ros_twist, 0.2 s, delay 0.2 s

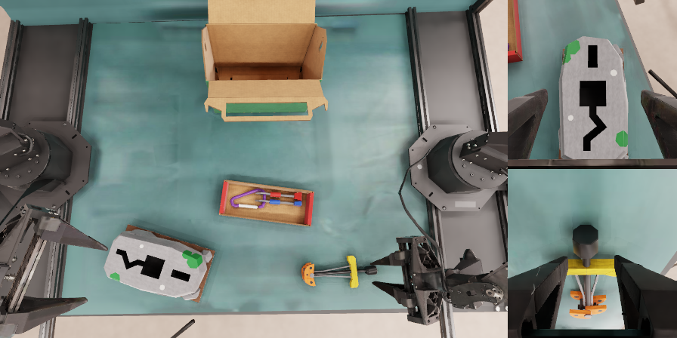R -234 -270 39, -3 47 -88, -100 -5 1, 33. L -202 237 243, -21 -71 -67, -96 28 0, 69. Camera -137 12 681, 19 -2 -98, 0 -100 2

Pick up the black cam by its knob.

right_twist: {linear: {x: -0.002, y: 0.014, z: -0.026}, angular: {x: 0.02, y: 0.01, z: -0.02}}
right_gripper: {position: 0.032}
left_twist: {linear: {x: 0.000, y: 0.000, z: 0.000}, angular: {x: 0.00, y: 0.00, z: 0.00}}
left_gripper: {position: 0.070}
